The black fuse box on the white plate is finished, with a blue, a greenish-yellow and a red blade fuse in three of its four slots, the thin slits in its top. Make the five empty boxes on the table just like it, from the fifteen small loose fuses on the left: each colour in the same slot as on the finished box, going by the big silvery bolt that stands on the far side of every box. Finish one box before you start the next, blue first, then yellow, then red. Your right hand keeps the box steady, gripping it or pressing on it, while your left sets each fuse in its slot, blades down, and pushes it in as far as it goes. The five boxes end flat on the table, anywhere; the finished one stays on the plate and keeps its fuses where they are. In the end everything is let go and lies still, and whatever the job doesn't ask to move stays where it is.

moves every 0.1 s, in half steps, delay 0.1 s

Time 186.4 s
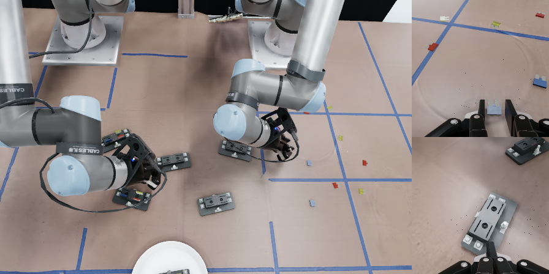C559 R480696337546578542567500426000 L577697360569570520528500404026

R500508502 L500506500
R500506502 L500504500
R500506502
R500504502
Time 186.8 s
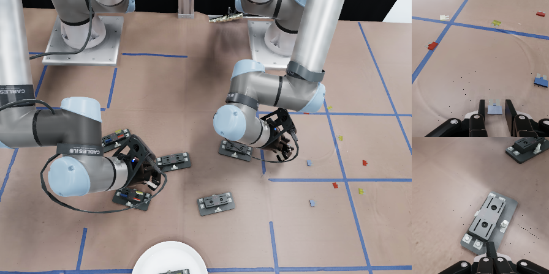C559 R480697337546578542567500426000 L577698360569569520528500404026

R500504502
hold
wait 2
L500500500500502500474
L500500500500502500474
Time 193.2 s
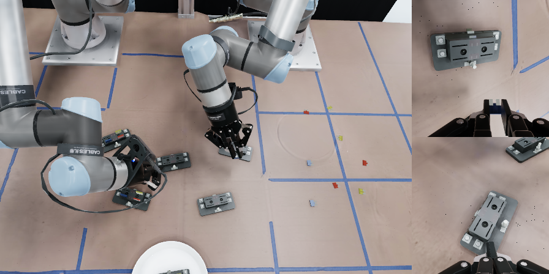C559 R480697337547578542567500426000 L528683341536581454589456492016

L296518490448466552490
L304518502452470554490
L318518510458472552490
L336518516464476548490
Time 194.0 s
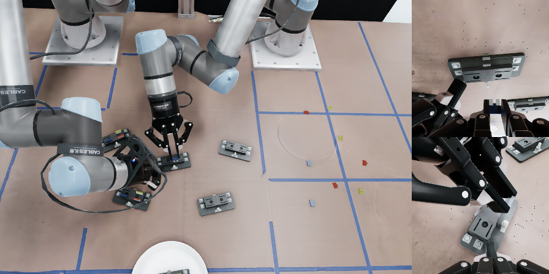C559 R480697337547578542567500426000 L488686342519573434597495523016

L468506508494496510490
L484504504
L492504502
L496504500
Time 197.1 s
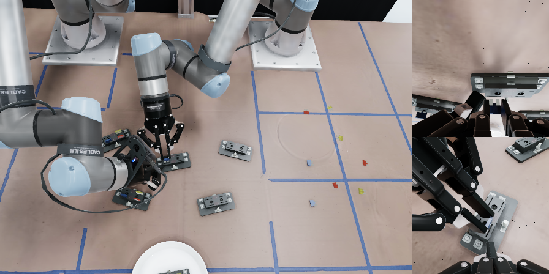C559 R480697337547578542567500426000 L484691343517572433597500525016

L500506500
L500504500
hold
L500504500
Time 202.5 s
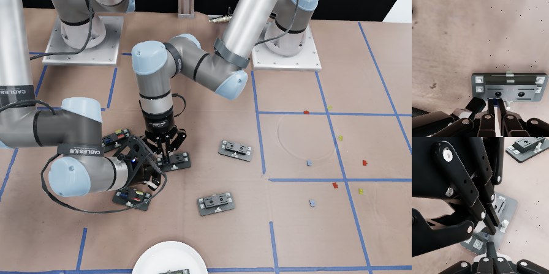C559 R480697337547578542567500426000 L484691341510593464597499525015

L506458500516492498517
L510460502524486496500
L514462502530484496500
L512468502524486498500
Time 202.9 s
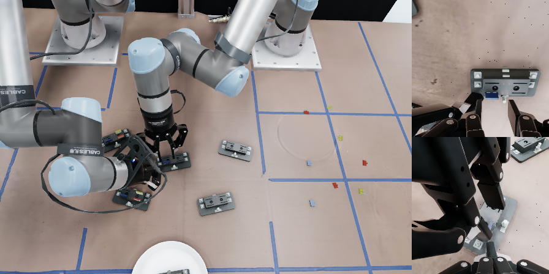C559 R480697337547578542567500426000 L485687342512595471596496528033

L510476500516490498500
L506482500508494500500
L502486498
L502490498
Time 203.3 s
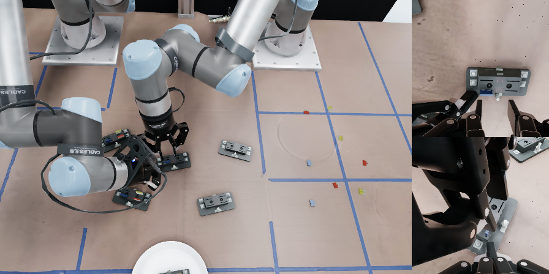C559 R480697337547578542567500426000 L486685342514597479595493531032

L500490496
L500492496
L500492496
L500492498
L500492498
L500492498
L500492498
L500492498
L500492498
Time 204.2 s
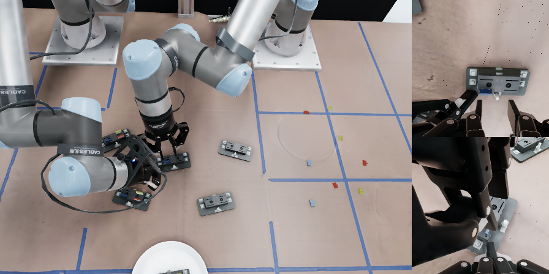C559 R480697337547578542567500426000 L486685342514597479595494532032

L500494498
hold
hold
hold
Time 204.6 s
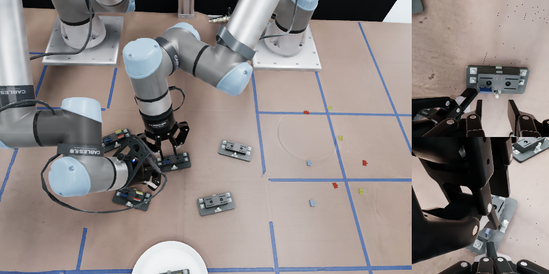C559 R480697337547578542567500426000 L486684342513597479595494532032

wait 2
L520504496506498498500
L574510487518490498500
L650514481534480500500
L732514482554468502500
L704510488546472504500
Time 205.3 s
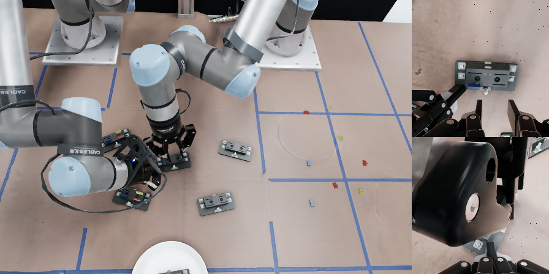C559 R480697337547578542567500426000 L497685339515598488593490536032

L748506508558464511500
L772494533566456519500
L720492534554464518500
L732480554558456527500
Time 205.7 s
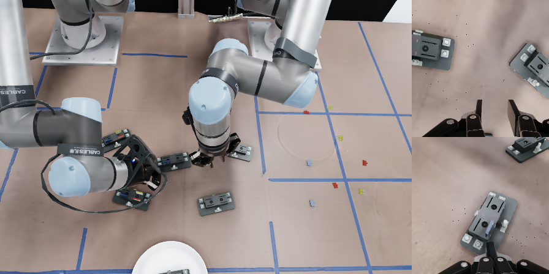C559 R480697337547578542567500426000 L527685340510598514587484547032

L715470568554454532500
L699462574550454534500
L659464567542460530500
L606474549528472522500
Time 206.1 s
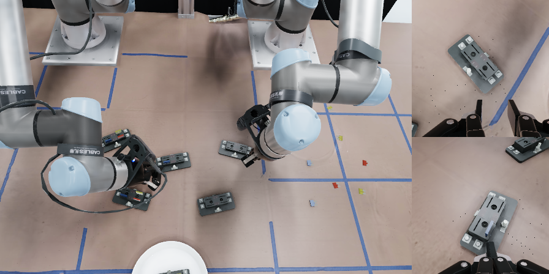C559 R480697337547578542567500426000 L553682347494593535579483559032

L562484533516482514500
L532492518508490508500
L514496510504496504500
L506498506
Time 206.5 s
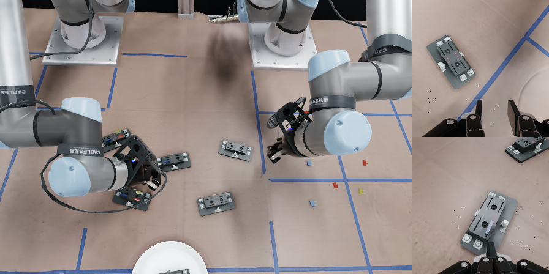C559 R480697337547578542567500426000 L560680351485590541576484563032

L502500504
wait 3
L510506502502498502500
L542516506508490508500
L586530513516478518500
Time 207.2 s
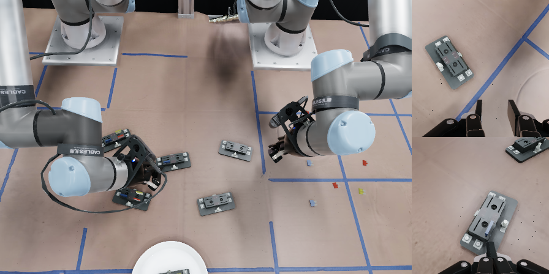C559 R480697337547578542567500426000 L561680351485590541575484564032

L636546523524464530500
L678558536530452542500
L710562550532440554500
L725560564529430562500
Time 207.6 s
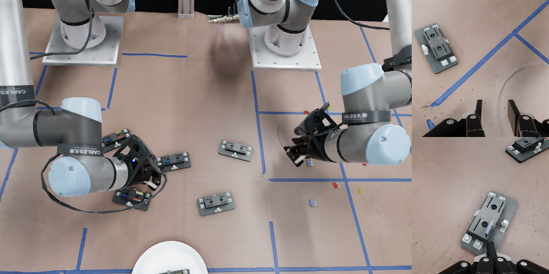C559 R480697337547578542567500426000 L578685354467582546567486573032

L729554574523422568500
L719546580515420568500
L697536578507422564500
L665528570502432554500
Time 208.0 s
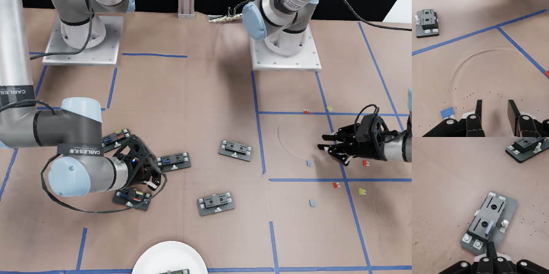C559 R480697337547578542567500426000 L605691363433564537544494590032

L623518555500448542500
L580512537500464528500
L546508522500480516500
L524504510500490508500
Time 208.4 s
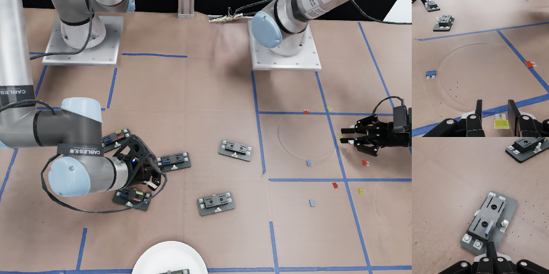C559 R480697337547578542567500426000 L619693369417551521525499597032

L512504506500494504500
L506502502
hold
hold
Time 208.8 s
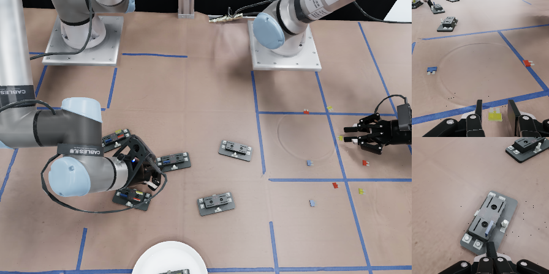C559 R480697337547578542567500426000 L620693369416550519522500597032

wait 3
L498506502500502500494
L498508502500502500494
L500510502500502500494
L500510500
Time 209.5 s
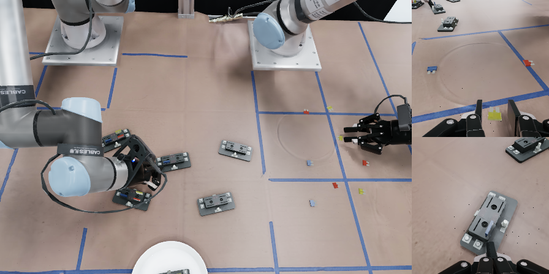C559 R480697337547578542567500426000 L620694370415550519522500597030

L500510500
L500510500
L500508500
L500508500
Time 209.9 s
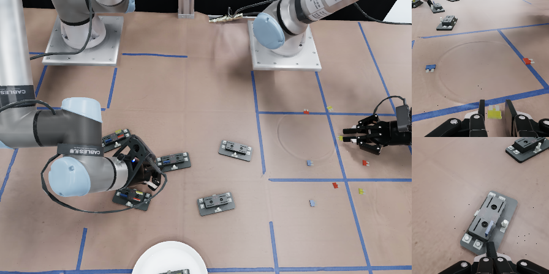C559 R480697337547578542567500426000 L620695370415550520523500597026

L500508500
L500508500
L500508500
L500508500
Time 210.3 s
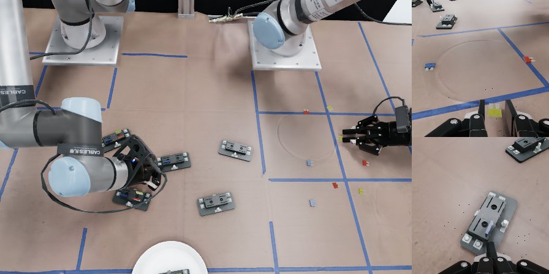C559 R480697337547578542567500426000 L620696370415550520523500597026

L500508500
L500508500
L500506500
L500506500
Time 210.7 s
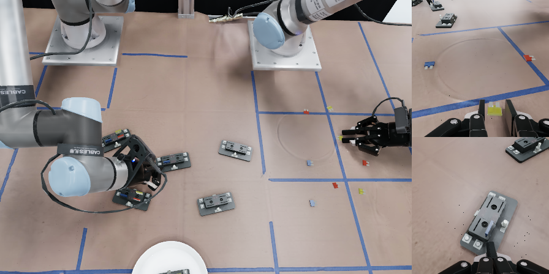C559 R480697337547578542567500426000 L620697370415550520523500597026

hold
hold
hold
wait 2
L500500500500502500474
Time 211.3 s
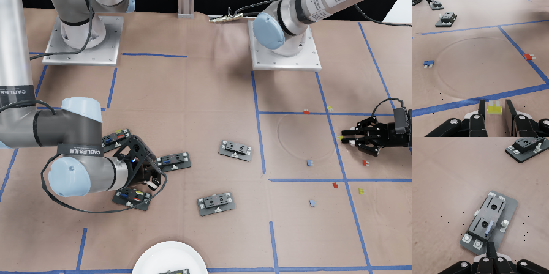C559 R480697337547578542567500426000 L620697370415550520523500597026

L500500500500502500474
L500500500500502500474
hold
L500498498500500500481
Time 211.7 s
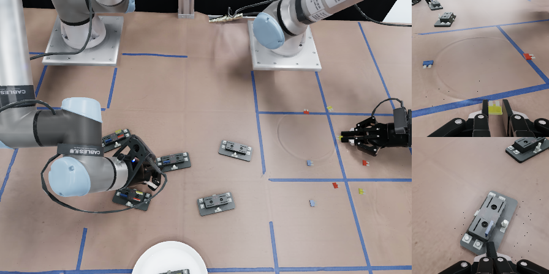C559 R480697337547578542567500426000 L620698370416550521524500597016

L500498498500500500484
L500498498500500500484
L500498500500500500484
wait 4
L500488500
L500476500
L500476500
L500472498498500494490
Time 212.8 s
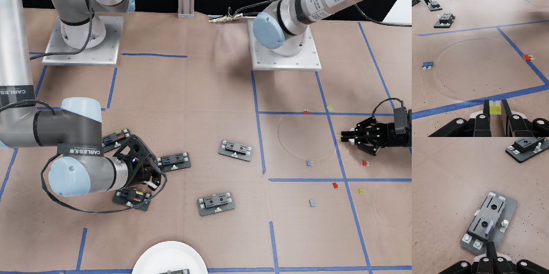C559 R480697337547578542567500426000 L620696370416549521524500597016

L500470498498500490490
L498468498496504484490
L494468498496506480490
L492468498494510476490
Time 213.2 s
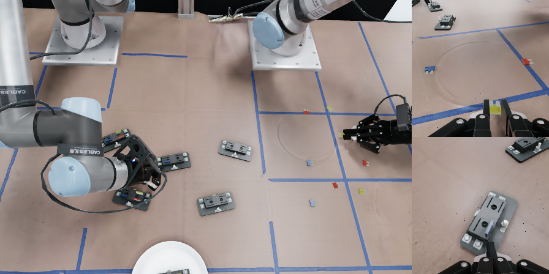C559 R480697337547578542567500426000 L620693370418553521525500597016

L492468498494512474490
L490468500494516470490
L490466500494520468490
L488466500492524466490
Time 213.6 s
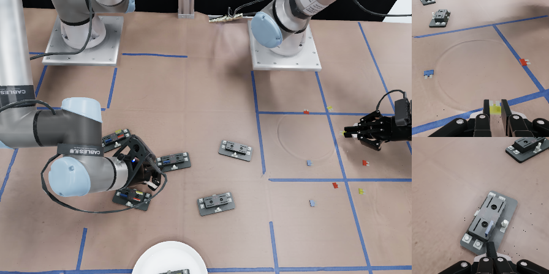C559 R480697337547578542567500426000 L619689370426562524530499595016

L488466498490526464490
L486468498488530462490
L486468498488532462490
L484468498486534460490
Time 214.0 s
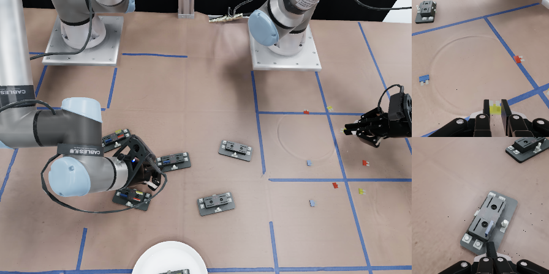C559 R480697337547578542567500426000 L617685369439574529541497591016

L484466498484536458490
L484466496482540458490
L484466496480542458490
L482466496478544458490
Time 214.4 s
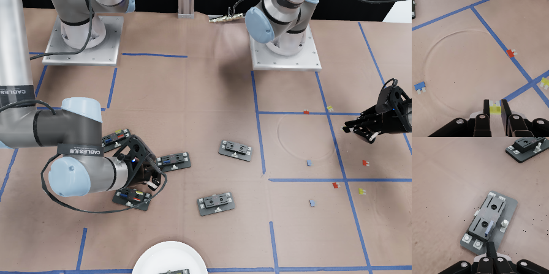C559 R480697337547578542567500426000 L615681369458585532554495584016

L482466496476544458490
L480466496472546460490
L480466494470546460490
L480466494468548464490
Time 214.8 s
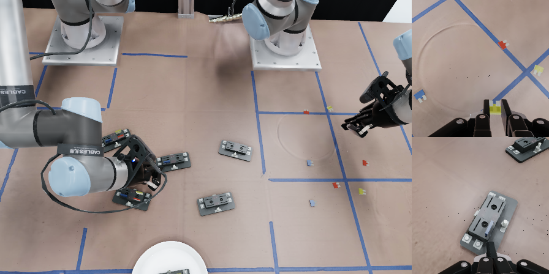C559 R480697337547578542567500426000 L613677369479593529568492573016

L478466494466548466490
L478466494464548470490
L476466494462548472490
L482472494472536480490
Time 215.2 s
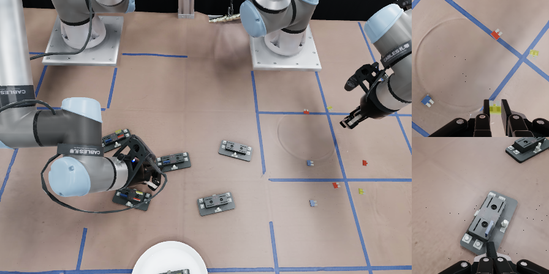C559 R480697337547578542567500426000 L611674368497598518580492560016

L486480496480524486490
L492488498488514492490
L496494500494506496490
hold
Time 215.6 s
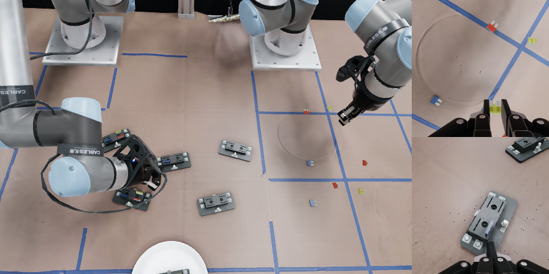C559 R480697337547578542567500426000 L609671367504599510585491552016

hold
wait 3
L494502494500502498490
L476506476498504494490
L446512450494508490490
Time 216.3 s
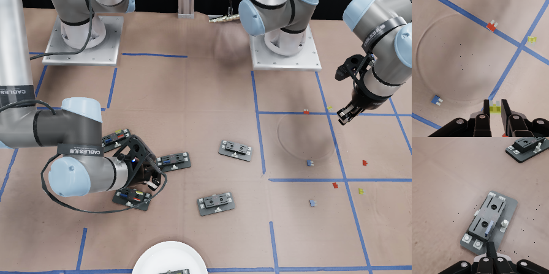C559 R480697337547578542567500426000 L609671367505599509585491551016

L409522419488514484490
L363528391482518478490
L311536372474524474490
L259540364466526474490
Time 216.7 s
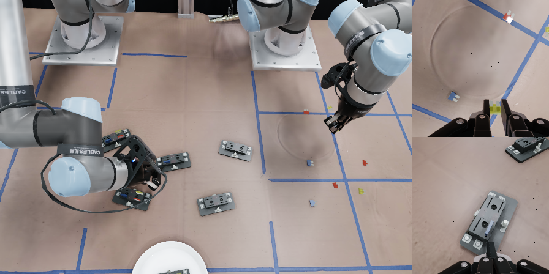C559 R480697337547578542567500426000 L597674357512599504587487547016

L297534394472520480490
L259536406466522482490
L223538423462524486490
L272530446470518490490
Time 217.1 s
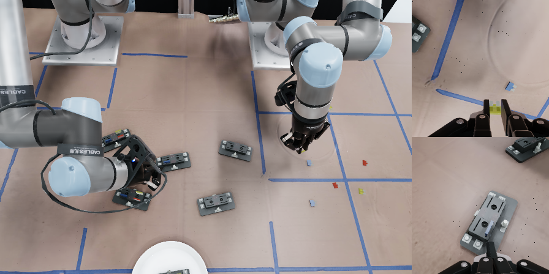C559 R480697337547578542567500426000 L570678344521597489590485540016

L232532462464520494490
L300524480474514498490
L262528496468518500490
L234530518464520504490
